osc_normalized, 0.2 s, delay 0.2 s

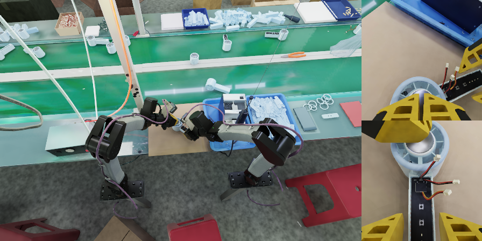R 265 -33 59, 44 45 -78, 72 -70 0, 28. L 323 28 74, 16 -82 -55, -86 -39 33, 0. Camera -171 28 962, 48 -3 -88, -8 -100 -2

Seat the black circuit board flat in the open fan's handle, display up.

[-0.110, -0.088, 0.101, 0.004, 0.019, -0.006, 0.39, 0.006, -0.006, 0.017, 0.000, -0.001, 0.007, 1.00]
